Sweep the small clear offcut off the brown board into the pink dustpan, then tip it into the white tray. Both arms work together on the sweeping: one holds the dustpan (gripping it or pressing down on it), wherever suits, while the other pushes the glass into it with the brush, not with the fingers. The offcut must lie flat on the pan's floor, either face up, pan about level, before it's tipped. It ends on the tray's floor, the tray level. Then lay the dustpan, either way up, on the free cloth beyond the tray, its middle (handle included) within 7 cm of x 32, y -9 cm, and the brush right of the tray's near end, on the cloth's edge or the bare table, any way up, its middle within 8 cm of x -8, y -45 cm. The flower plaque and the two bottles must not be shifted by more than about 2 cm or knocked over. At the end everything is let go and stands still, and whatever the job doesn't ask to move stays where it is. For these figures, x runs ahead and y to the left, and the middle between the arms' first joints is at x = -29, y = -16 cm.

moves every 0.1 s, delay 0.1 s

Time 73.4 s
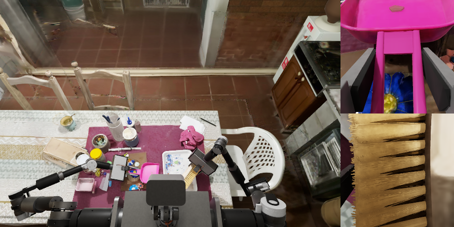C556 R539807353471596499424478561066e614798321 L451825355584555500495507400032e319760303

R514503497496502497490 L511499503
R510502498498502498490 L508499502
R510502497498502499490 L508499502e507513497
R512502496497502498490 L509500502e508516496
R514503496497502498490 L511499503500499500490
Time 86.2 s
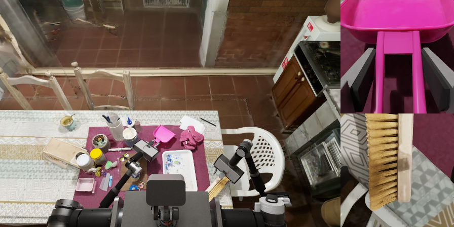C556 R577810340483597485430499572083e636797306 L478824411545552573583504445032e401812282

L506504512500493500490
L506505512499492500490
L506504510499493499490e513499505
L506505509500494499490e505499508
L505509508500495501490
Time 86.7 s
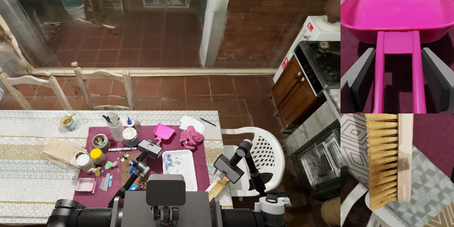C556 R577810340483597485430499572083e636797306 L480828416535552577590503457032e411811282

L505509509500495500490
L505509510500494500490e507498507
L504507508500495500490e498499511
L503508504
L500513501
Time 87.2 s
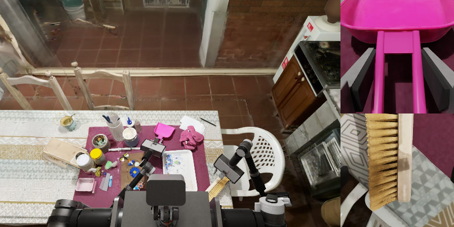C556 R577810340483597485430499572083e636797306 L483832420529552580593503464032e414811285

L500514500e488501506
L500507500500499500518e489501507
L499501501500500501518
L500500500500500500506
hold
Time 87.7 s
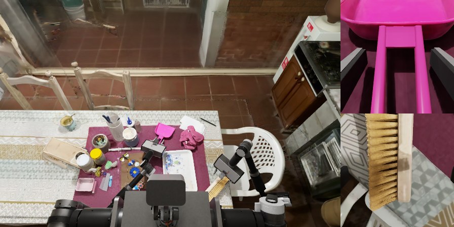C556 R577810340483597485430499572083e636797306 L483834421528552581594503465050e412811286

hold
hold
L499494499500500500505
L499489498500500500505
L499487497
L499486497e486500511
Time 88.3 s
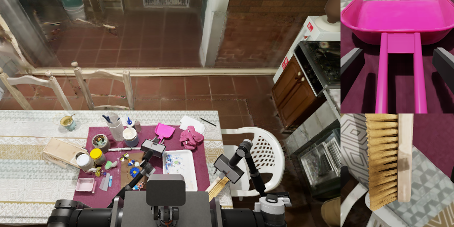C556 R577810340483597485430499572083e636797306 L482831420528552581594503465054e411811287

L499486497e484500513
L499487498
L499489498
L500492499
L500493499500500500527e492499509
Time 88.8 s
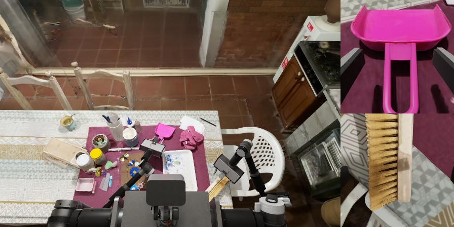C556 R577810340483597485430499572083e636797306 L482826418528552581594503465054e407811290

L499492498500500501527e490499510
L499491499500501501506
L500492499
L500493499
L500494499
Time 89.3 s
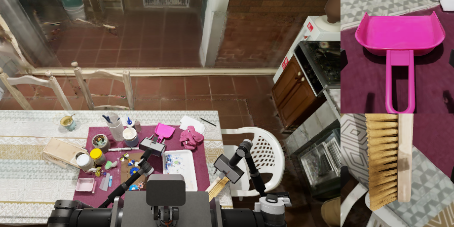C556 R577810340483597485430499572083e636797306 L481822417528553580594503465082e404810293

L500495499
L500496499e494499506
L500495499e493499507
L499495500
L500496500
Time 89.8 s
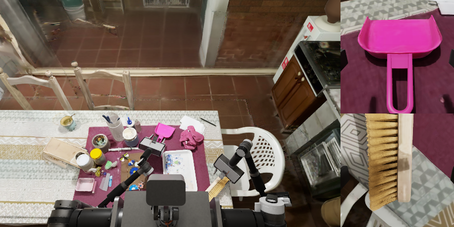C556 R577810340483597485430499572083e636797306 L481819417528552580593504465082e403810294

L500497500
L500497500
L500497499
L500498499
L500498500e495499505
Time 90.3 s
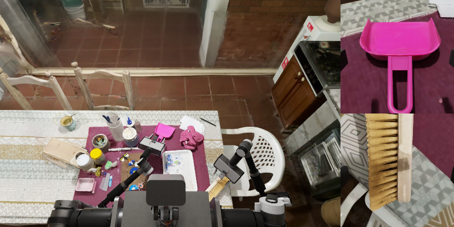C556 R577810340483597485430499572083e636797306 L481817417528552580594503465082e403810295

L500498500e494499505
L500497500
L500497500
L499498500
L500498499
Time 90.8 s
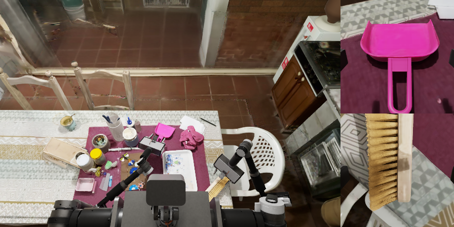C556 R577810340483597485430499572083e636797306 L481816417528552580594503465082e402810296

L500498499
L500498500
L500498500
hold
hold
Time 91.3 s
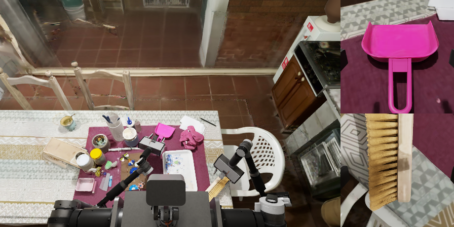C556 R577810340483597485430499572083e636797306 L481815416528552580594503465082e402810296

hold
hold
hold
hold
hold
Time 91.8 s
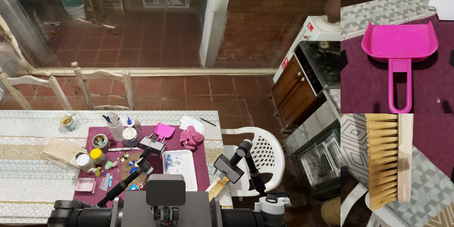C556 R577810340483597485430499572083e636797306 L481815416528552580594503465082e402810297

hold
hold
hold
hold
hold
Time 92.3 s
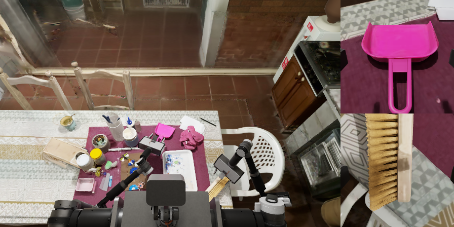C556 R577810340483597485430499572083e636797306 L481815416528552580594503465082e402810297

hold
hold
hold
hold
hold
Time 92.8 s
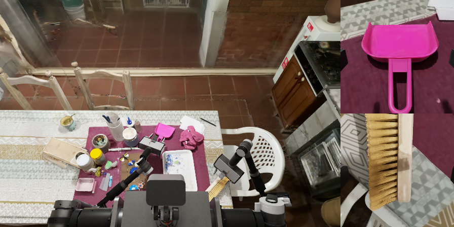C556 R577810340483597485430499572083e636797306 L481815416528552580594503465082e402810297

done
